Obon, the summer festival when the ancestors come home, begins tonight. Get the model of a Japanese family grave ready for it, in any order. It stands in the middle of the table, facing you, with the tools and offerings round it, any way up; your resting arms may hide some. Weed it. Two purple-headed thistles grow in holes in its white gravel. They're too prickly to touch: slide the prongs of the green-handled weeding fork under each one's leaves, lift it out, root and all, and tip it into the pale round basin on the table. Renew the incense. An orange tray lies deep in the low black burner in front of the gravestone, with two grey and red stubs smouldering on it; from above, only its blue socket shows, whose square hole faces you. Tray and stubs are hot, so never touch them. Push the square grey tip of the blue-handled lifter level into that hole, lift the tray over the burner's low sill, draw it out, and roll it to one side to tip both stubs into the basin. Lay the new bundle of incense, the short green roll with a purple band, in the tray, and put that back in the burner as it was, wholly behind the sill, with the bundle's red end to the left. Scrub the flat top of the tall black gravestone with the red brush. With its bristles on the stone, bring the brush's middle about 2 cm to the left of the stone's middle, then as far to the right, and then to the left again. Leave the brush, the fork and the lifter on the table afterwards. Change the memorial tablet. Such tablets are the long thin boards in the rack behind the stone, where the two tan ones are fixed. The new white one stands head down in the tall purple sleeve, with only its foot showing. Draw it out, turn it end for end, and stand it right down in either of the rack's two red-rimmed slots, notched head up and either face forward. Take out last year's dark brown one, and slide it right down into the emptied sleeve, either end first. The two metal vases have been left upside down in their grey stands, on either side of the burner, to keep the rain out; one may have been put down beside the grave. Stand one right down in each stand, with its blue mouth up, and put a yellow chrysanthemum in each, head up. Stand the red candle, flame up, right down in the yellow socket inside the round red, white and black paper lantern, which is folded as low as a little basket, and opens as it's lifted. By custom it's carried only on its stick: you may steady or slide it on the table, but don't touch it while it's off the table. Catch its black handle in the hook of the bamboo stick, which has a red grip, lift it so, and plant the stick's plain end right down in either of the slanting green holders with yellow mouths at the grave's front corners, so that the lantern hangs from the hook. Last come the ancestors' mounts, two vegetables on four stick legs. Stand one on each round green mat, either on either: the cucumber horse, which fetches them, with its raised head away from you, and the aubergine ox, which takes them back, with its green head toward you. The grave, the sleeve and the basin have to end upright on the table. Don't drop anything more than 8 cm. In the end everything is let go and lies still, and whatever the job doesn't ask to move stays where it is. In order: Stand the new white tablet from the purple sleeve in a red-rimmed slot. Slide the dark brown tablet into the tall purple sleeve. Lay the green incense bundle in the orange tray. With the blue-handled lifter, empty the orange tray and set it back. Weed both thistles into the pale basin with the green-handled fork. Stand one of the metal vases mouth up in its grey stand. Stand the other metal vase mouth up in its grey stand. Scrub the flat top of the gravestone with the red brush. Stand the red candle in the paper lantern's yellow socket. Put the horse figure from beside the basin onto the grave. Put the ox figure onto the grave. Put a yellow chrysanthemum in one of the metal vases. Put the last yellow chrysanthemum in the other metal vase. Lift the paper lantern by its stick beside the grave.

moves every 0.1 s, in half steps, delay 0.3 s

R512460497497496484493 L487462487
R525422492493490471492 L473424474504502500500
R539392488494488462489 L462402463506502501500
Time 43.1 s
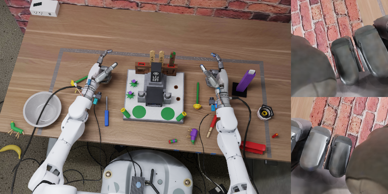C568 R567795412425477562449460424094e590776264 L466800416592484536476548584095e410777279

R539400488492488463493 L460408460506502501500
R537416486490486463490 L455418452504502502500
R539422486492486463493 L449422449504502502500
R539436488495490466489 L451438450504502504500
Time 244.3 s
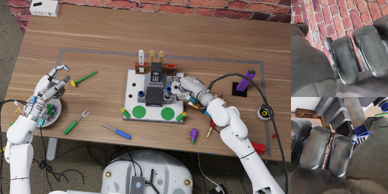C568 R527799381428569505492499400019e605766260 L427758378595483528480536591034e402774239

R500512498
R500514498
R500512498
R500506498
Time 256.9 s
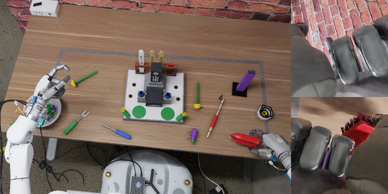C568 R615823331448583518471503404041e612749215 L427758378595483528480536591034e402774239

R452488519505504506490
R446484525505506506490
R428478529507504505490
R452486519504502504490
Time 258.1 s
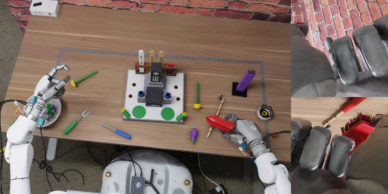C568 R586814346444578528462506408041e606755211 L427758378595483528480536591034e402774239

R417424562502490496490
R416424564502488496490
R420424568500488496490
R420424570499488494490
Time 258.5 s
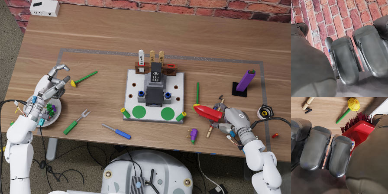C568 R570802356443578526466506406041e608757219 L427758378595483528480536591034e402774239

R432432565501488494490
R439440556502488496490
R449450551500490496490
R467464535502494498490
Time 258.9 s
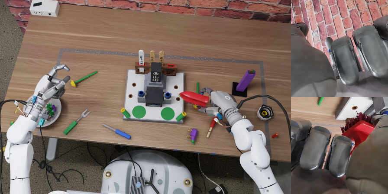C568 R554789369444581519474505404041e612758238 L427758378595483528480536591034e402774239

R467468537502494498490
R460472544498494496490
R451464553497492494490
R468466539502494498490
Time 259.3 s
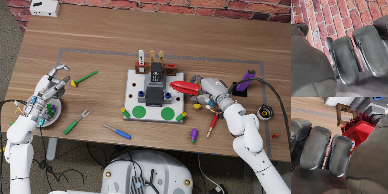C568 R547784376445582515479504402041e613757252 L427758378595483528480536591034e402774239

R466472539502494498490
R456482546498492496490
R443476556498490496490
R466476539502494498490
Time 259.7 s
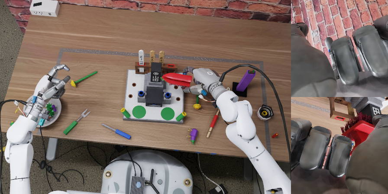C568 R541780383447584512483503402041e611757264 L427758378595483528480536591034e402774239

R467484537500494498490
R463496538498494496490
R458494540498492498490
R465492533500494498490
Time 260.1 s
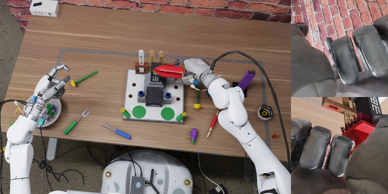C568 R533778390448585508487502401041e607757276 L427758378595483528480536591034e402774239

R480494522
R479498514
R481504514500498500490
R481506512
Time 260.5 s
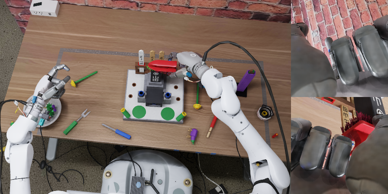C568 R526777397449586505491501400041e602756284 L427758378595483528480536591034e402774239

R485502509500498498490
R485500509
R487502509
R487504509498498500490
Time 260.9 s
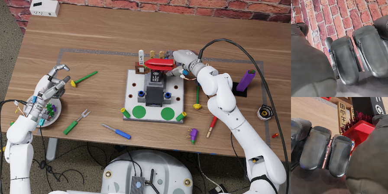C568 R523778398450586505492501400041e600756287 L427758378595483528480536591034e402774239

R489502507
R492498505
R496498502
hold
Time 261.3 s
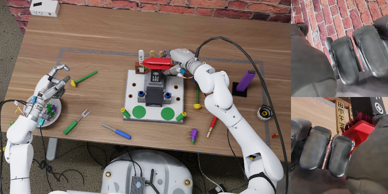C568 R521779400450587503493500400041e599756289 L427758378595483528480536591034e402774239

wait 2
R498508498
R498520496500500502490
R500524496
R500524496
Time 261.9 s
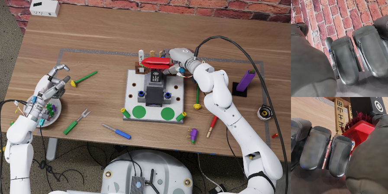C568 R521779400450586504493500400041e599757289 L427758378595483528480536591034e402774239

R494514499
R486510499
R476508498
R468508499
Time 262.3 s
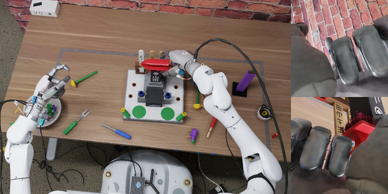C568 R520782400449586504493501400041e598758289 L427758378595483528480536591035e402774239

R476508496
R487508495
R514508497
R532508495
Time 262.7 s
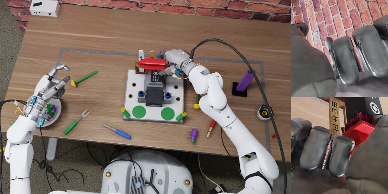C568 R516782400449586504493501400041e596758290 L427758378595483528480536591035e402774239

R546508496
R552508497
R550508495
R548508495
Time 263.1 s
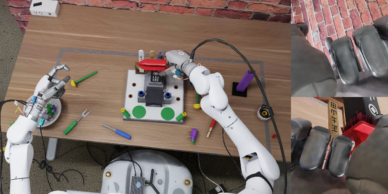C568 R520782400449586504494501400041e599758288 L427758378595483528480536591035e402774239

R530508497
R512506499
R486506501
R468506501
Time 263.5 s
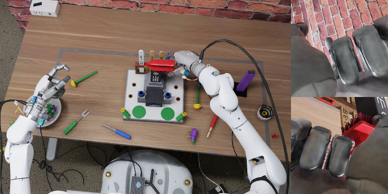C568 R527782399449586504494501400041e601757286 L427758378595483528480536591035e402774239

R458506500
R459506496
R467506495
R479506494
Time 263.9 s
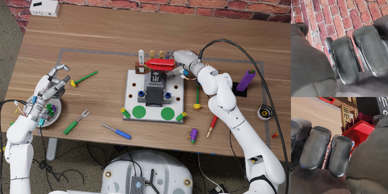C568 R523782400449586505493501400041e600758287 L427758378595483528480536591035e402774239

R482508496
R482508496
R480508496
R482508496
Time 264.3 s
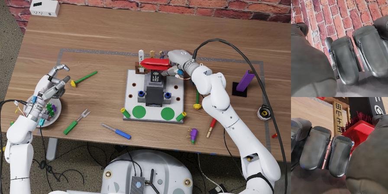C568 R519782400449586505493501400040e597758289 L427758378595483528480536591035e402774239

R482508496
R485508495
R489508495
R496508496
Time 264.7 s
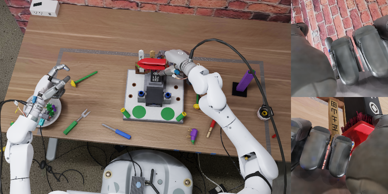C568 R516782401449586505493501400040e596759290 L427758378595483528480536591035e402774239

R498508496
R498508496
R498508496
R498508496
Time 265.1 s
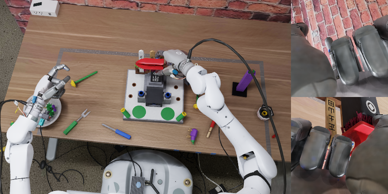C568 R515782401449586504493501400040e596759290 L427758378595483528480536591035e402774239

R500508496
R500508496
R500506496
R500506496
R500506496
R500506496
R500506496
R505484491
R513462489
R534450481502504500490
R552442481506506501490
R547454484506504499490
R550468479
R558470472504504500490
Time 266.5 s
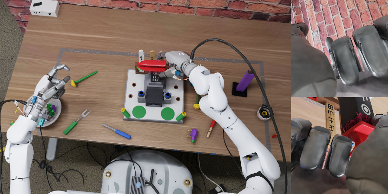C568 R519777395449586502492498400040e599757288 L427758378595483528480536591035e402774239

R569470467504506500490
R544476482
R544482482
R553482471
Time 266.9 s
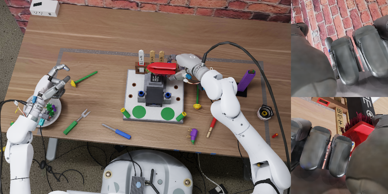C568 R529774389449586503490498401040e606755281 L427758378595483528480536591035e402774239

R571480467506504499490
R546484482506504499490
R544490480
R551490471504502500490
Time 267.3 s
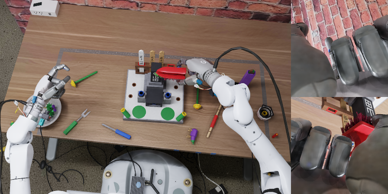C568 R539772383449586504489498401040e611753272 L427758378595483528480536591035e402774239

R571490467504506498490
R546492480
R544496478
R551498471
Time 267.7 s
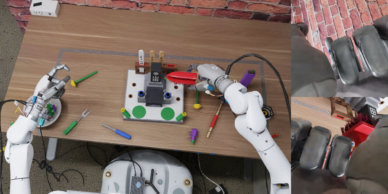C568 R549772377449586505487498401040e616751262 L427758378595483528480536591035e402774239

R569500465504504500490
R548502479
R544504480
R552506473e501498448
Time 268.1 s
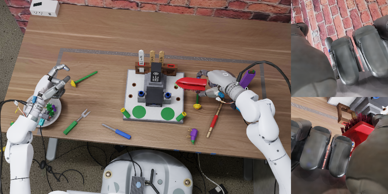C568 R559773371449586506486498401040e618749251 L427758378595483528480536591035e402774239

R569510467504504500490
R546506480
R544510480
R552512473502502498490
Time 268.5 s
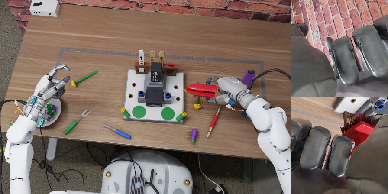C568 R568776365449586507485499401040e618750241 L427758378595483528480536591035e402774239

R567518468502506500490
R542508482
R542514482
R550518475
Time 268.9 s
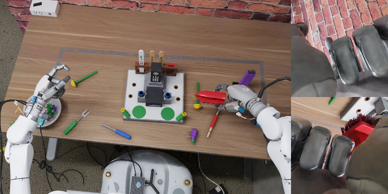C568 R576780359449586507484499401040e616751234 L427758378595483528480536591035e402774239

R565528470502504498490
R542514482
R539516484
R546524480504502500490
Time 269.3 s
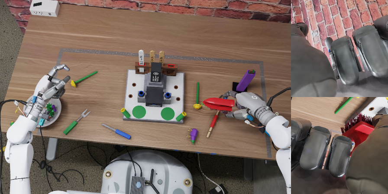C568 R586786353449586507483498401040e614753227 L427758378595483528480536591035e402774239

R560536472504506500490
R541520484
R537522484
R543530484
